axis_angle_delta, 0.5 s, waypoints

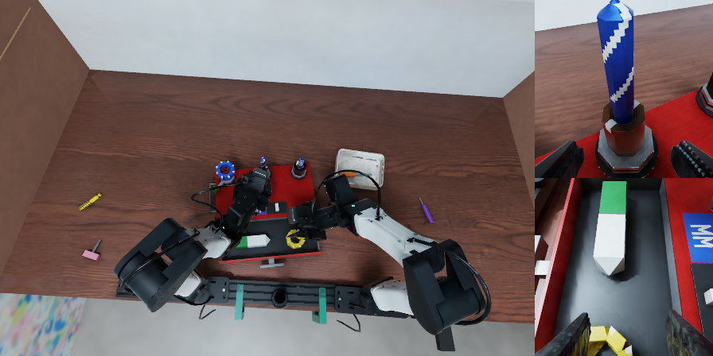R 182 -15 91, -14 79 -60, 98 18 0, 44. L 322 85 108, 90 -26 -35, -29 -96 -2, 47. Camera -15 52 931, 38 1 -92, 7 -100 1

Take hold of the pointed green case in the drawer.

right position: 0.0 0.0 0.0; gripper: 4.4
left position: -5.1 1.8 2.8; rotation: 0.39 0.15 -0.91 17.3; gripper: 4.8
